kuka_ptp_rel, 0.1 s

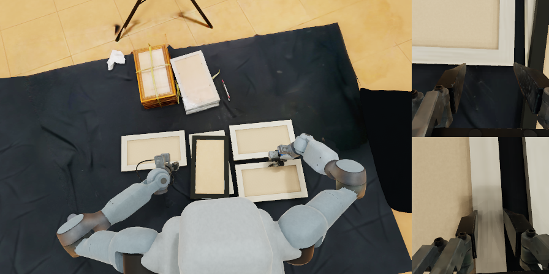R joints -18 38 -66 55 21 14 -47, 343 -350 26, -9 40 -91, 99 -1 -10, 28. L joints 49 -36 29 -109 -93 19 -50, 377 190 139, 41 -9 -91, 2 -99 11, 51. Camera 71 17 1495, 31 -2 -95, -10 -99 -2

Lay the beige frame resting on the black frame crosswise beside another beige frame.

R: PTP_REL {A1 -0.01, A2 0.01, A3 0.00, A4 0.05, A5 -0.01, A6 -0.08, A7 0.07}
R: GRIP(0.0)
L: GRIP(51.5)
